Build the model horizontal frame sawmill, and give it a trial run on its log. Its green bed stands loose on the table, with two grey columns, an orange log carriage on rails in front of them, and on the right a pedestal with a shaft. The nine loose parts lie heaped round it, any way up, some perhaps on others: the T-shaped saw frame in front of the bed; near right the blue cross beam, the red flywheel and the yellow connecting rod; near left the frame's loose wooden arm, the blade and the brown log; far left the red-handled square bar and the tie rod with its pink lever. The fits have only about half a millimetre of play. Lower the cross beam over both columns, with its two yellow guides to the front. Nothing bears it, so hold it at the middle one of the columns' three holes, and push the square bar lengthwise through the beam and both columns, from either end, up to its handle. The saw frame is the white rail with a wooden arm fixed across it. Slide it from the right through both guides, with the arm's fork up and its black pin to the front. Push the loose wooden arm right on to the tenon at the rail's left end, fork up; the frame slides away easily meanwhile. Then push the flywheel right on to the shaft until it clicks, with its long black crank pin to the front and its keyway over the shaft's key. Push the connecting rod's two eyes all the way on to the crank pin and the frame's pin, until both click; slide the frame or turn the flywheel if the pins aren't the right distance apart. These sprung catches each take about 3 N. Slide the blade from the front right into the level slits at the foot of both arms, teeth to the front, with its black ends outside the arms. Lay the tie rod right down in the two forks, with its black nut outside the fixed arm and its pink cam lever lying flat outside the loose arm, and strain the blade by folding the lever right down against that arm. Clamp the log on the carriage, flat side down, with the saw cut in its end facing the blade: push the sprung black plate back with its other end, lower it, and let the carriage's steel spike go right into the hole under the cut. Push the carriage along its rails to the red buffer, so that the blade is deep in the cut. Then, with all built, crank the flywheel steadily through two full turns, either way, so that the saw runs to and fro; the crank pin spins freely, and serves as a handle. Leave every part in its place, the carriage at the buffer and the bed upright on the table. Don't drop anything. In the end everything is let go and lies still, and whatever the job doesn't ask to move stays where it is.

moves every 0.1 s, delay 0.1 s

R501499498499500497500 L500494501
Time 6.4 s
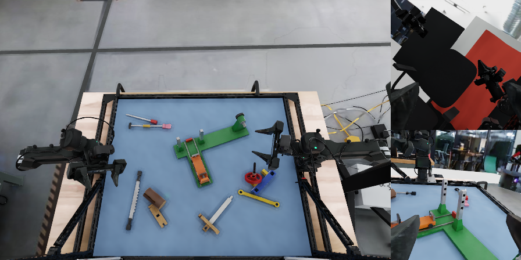C564 R559710339403503524523487596080 L428690290548478415425439474080

R502497496499499494500 L500488501501500501500
R503498496498499493500 L500485501
R502499497499499495500 L499490500501500501500
R503498493498499491500 L501492505505498503500
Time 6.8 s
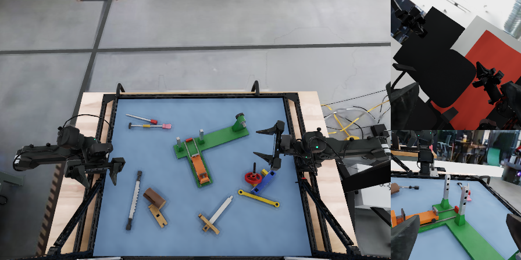C564 R560709337403510522521487597080 L428685291548479415426438474080

R505496491497499485500 L503492508509496506500
R505495492497499488500 L501493507508497505500
R505496492497499487500 L502498508510497506500
R505496490496499484500 L503501512513495508500
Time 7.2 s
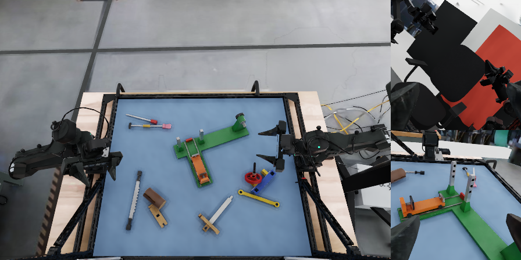C564 R562708334406527520517487598080 L429682293553490416432437464080

R505496493497499488500 L501502509510497506500
R504498495498499491500 L501501509510497505500
R503498494498499491500 L504501512512495508500
R503496493497499490500 L503502514515494509500
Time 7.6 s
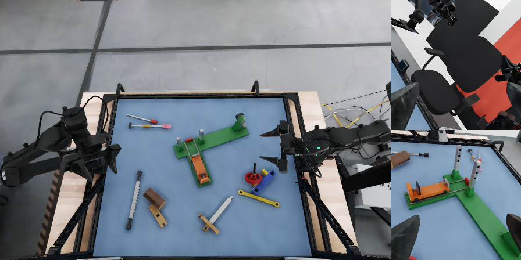C564 R564706332411542518514488598080 L430682298559509419441436450080

R503497493497499490500 L503501514516495509500
R502498496499499494500 L502501510510496507500
R503499496499499494500 L502501510510496507500
R503498495498499492500 L504501513512495509500
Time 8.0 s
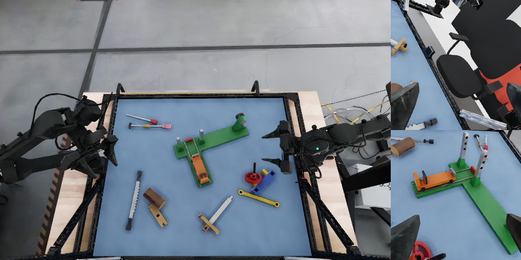C564 R565705329417553515511489599080 L431682303562531427453441435080

R503497496498500494500 L502501509509496506500
R503498495498500493500 L502502510509496506500
R503497494498499492500 L503501512512495508500
R505495492497498487500 L504501515515494510500
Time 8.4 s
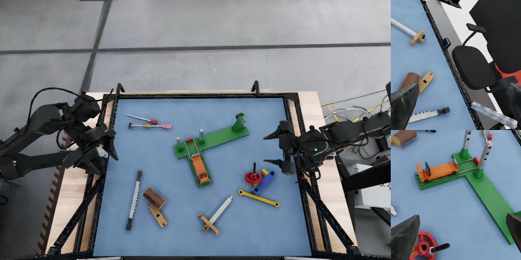C564 R566704328422561514510491599080 L432683307562546436461447425080

R506495489496498484500 L504501515515494510500
R505497492497499488500 L502500510510496506500
R504498494498499491500 L502501511510496506500
R503497494498499491500 L503501513512495508500
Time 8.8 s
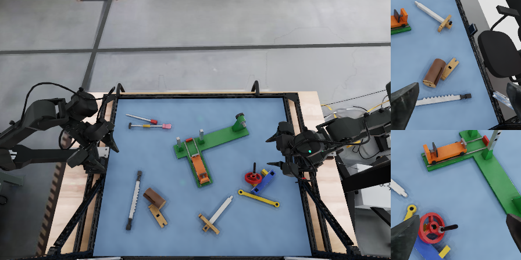C564 R568703324435575510507493600080 L433683312559563450472458414080

R503497496498499494500 L503501510510496507500
R503498496498500493500 L502501510510496507500
R503497495498499492500 L502500512512495508500
R505496491497498488500 L503504514513494508500
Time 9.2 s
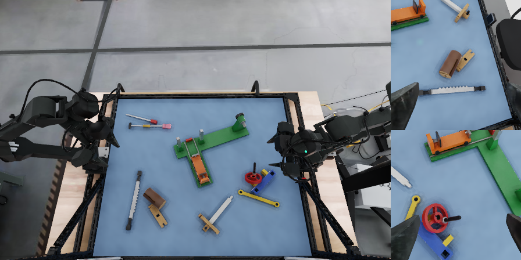C564 R569702323442581507505495600080 L434683316554576464481469407080

R506496490497498487500 L503507514512494508500
R506495491497499487500 L502507511510496507500
R504497494498500491500 L502508508508497505500
R502499496499499494500 L501509506506498504500
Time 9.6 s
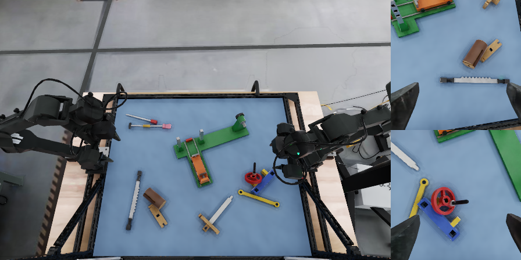C564 R572700319457590503503498600080 L435686321547586481491483402080

R501499497499499496500 L501509505505498503500
R501499498499500497500 L501507504504498502500
R502499498499500497500 L501507504503498503500
R501499498499500497500 L501506504503499503500
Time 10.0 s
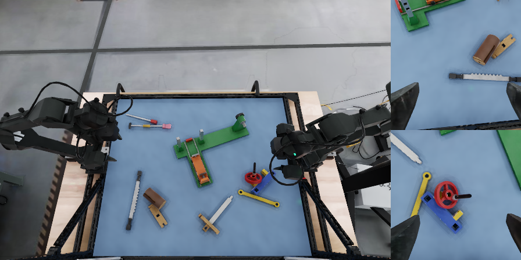C564 R572700318462592502502499600080 L435689323544589488494489401080

R501499498 L501505503503499502500
R501499498499500498500 L500505503503499502500
L500505502
L501504502502499501500
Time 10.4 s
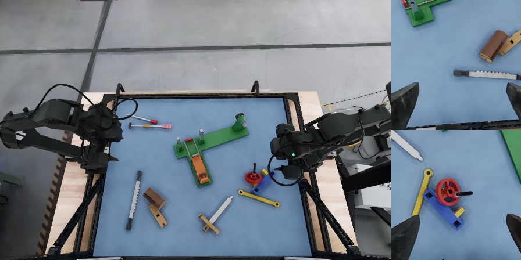C564 R573699318465594501502500600080 L436692324540591492496493400080

L501504502
L500503502502499501500
L500503502
L500503501501500501500
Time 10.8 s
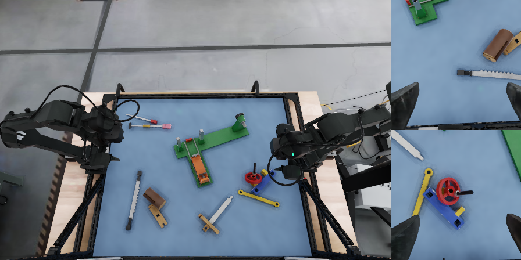C564 R573699317465594501502500600080 L436693325539592494497495400080

L500503502501500501500
L501503501502500501500
L501503501
L500503501501499502500
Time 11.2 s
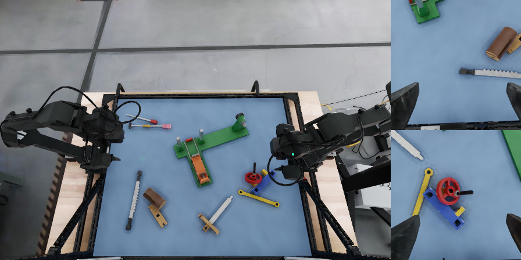C564 R573700317465594501502500600080 L436694325538592496497497400080

L500503502
L500503501502499501500
L500503501
L500502502
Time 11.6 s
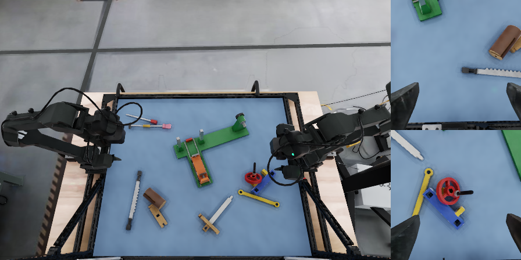C564 R573699317465594501502500600080 L436695326537593499499500400080

L500502502501500501500
hold
hold
hold
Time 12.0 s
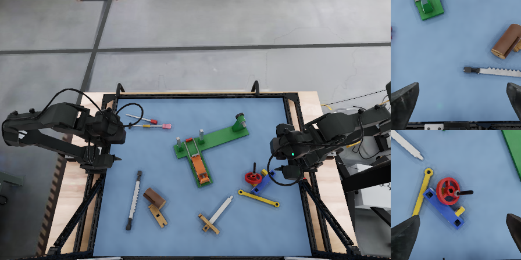C564 R573699317465594501502500600080 L436695326536593499498500400080

hold
R499504500499500497500
R496514500497502492500
R491528500492505485500
R488539502487508479500
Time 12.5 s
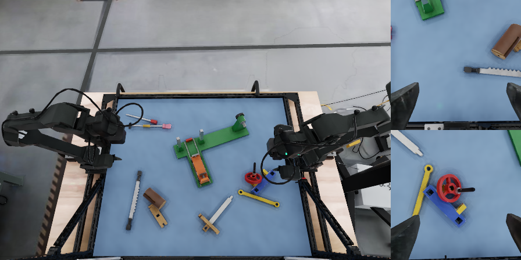C564 R571705318475597498507504600080 L436695326536593499498500400080

R488545503481511477500
R489548505476514476500
R490546508472517478500
R492542510470520481500
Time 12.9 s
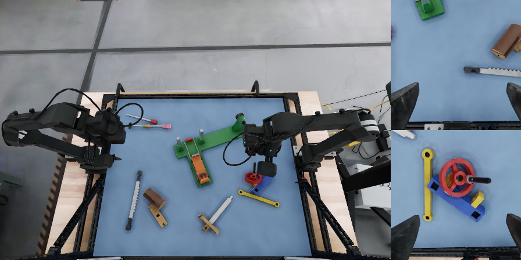C564 R567721319502596473527525593080 L436695326536593499498500400080

R493535510471521485500
R494528509474519490500
R495519509480516494500
R497511506488510496500
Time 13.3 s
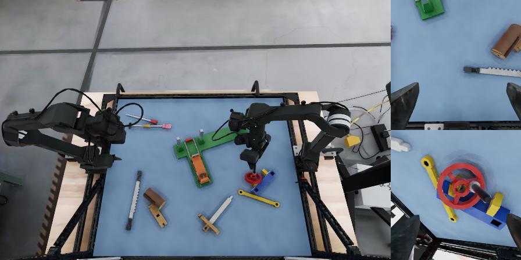C564 R564735323505577436559550564080 L436695326536593499498500400080

R498504502495504499500
hold
hold
hold
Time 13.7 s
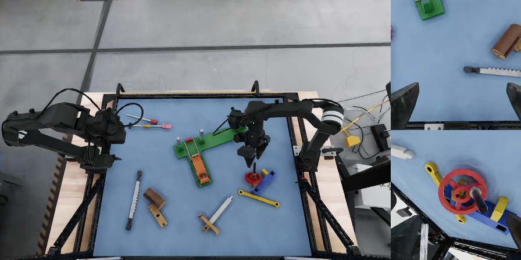C564 R564736323503574432562552559080 L436695326536593499498500400080

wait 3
L505504497499502501500
L517517488497509505500
L531534476494517509500
L538550466490525512500
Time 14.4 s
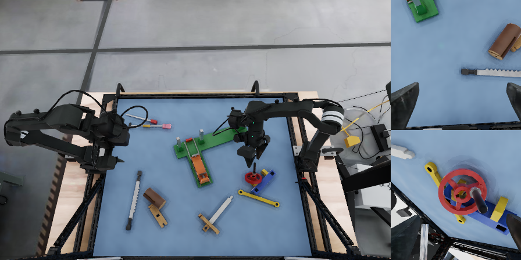C564 R564736323503574432562552559080 L441699323533594494491497400080

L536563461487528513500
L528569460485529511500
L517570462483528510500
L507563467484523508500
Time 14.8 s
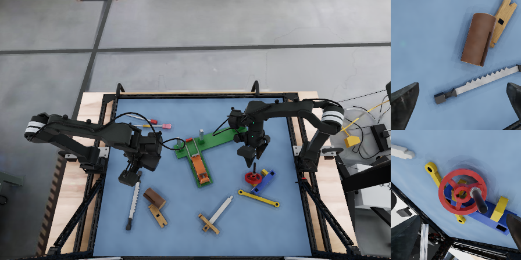C564 R564736323503574432562552559080 L454725309508594468457475413080

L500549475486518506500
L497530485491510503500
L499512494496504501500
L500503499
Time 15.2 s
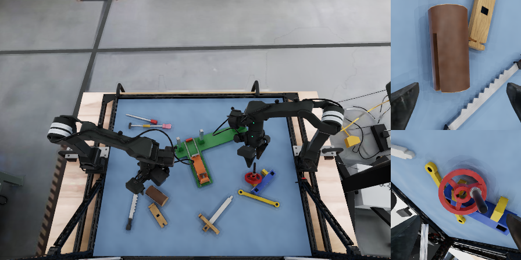C564 R564736323503574432562552559080 L454742300494588452442458430080

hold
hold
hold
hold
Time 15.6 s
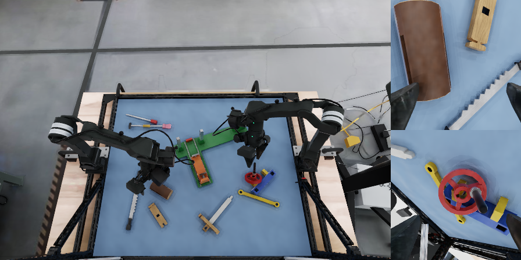C564 R564736323503574432562552559080 L455742300494588452443458430080

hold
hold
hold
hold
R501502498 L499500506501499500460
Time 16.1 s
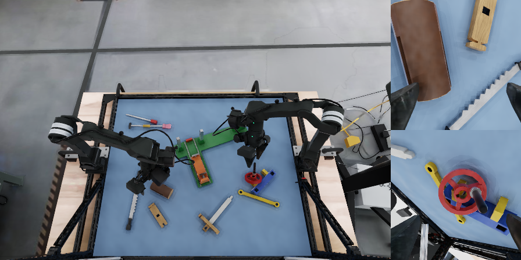C564 R564736323503574432562552559080 L455742300494588452443458430080

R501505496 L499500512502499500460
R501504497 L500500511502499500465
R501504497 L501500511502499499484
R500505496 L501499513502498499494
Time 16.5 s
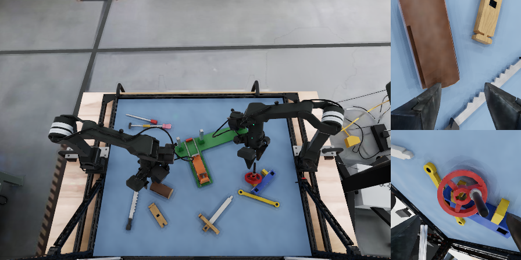C564 R564737322503574432562552559080 L454743304493588454444459428036

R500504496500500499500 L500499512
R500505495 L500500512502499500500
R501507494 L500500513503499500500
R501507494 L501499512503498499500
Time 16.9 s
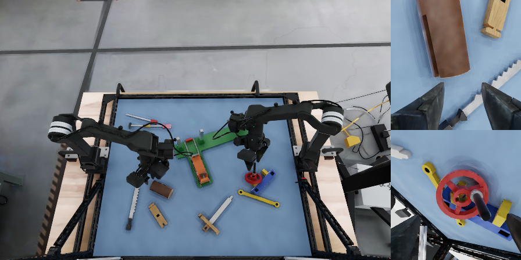C564 R564740320504574432562551559080 L454743309494590457445461426033

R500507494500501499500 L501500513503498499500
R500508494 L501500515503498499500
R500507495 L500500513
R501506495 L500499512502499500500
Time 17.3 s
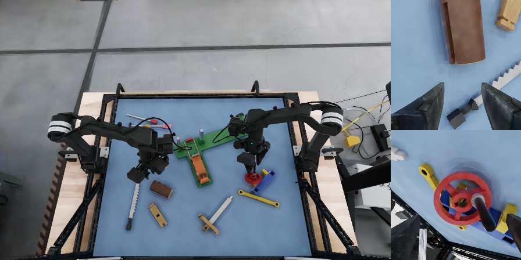C564 R564742318504574433563551559080 L454743313496591459447463424033

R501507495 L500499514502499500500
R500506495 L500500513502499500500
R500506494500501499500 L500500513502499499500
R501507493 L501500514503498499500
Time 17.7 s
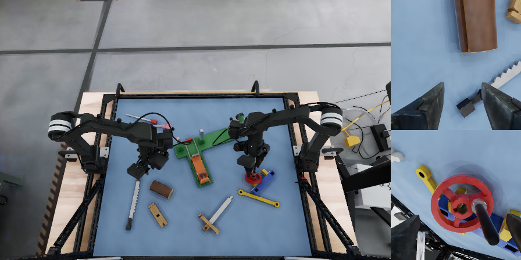C564 R564745316503574433563551559080 L453743318496592461448465422033

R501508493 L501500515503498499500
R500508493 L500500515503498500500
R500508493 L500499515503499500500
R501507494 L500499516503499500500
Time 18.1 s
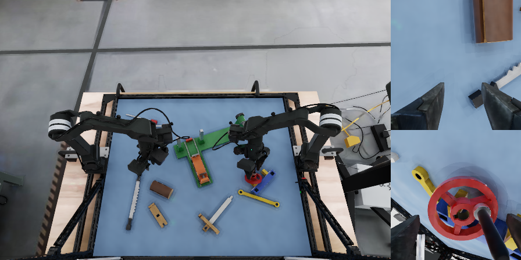C564 R565747314504574433564550559080 L453743324498593464449468420033

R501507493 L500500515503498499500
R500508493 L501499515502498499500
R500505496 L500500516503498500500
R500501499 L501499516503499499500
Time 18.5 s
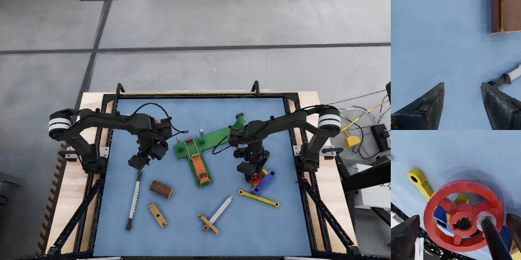C564 R565750311504574433564550559080 L453743329499595467451471418033

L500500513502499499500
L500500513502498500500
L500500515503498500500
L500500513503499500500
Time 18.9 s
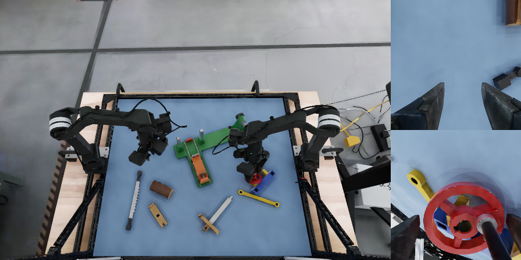C564 R565750311504574433564550559080 L453743335499595470453473416033

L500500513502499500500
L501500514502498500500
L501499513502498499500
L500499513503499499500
